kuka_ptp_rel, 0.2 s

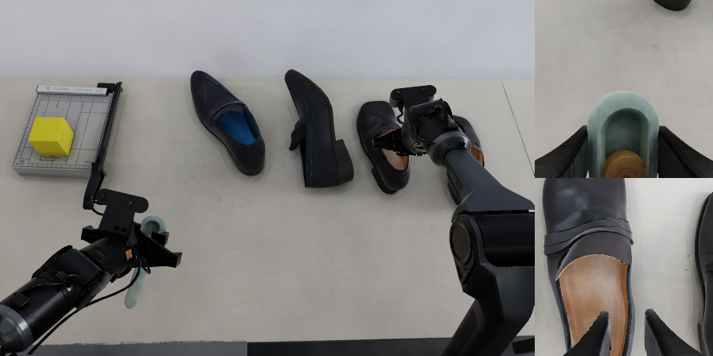R joints 3 113 -81 -16 42 9, 457 -341 112, 37 -18 -91, -2 -98 19, 23. L joints -29 67 -31 14 22 -23, 257 173 145, 55 -21 -81, -32 -95 3, 42. Camera -11 3 859, 47 -5 -88, -4 -100 4

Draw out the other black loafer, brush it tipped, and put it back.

R: PTP_REL {A1 -0.37, A2 3.22, A3 0.02, A4 -0.92, A5 -3.23, A6 0.92}
R: GRIP(24.3)
L: GRIP(0.1)
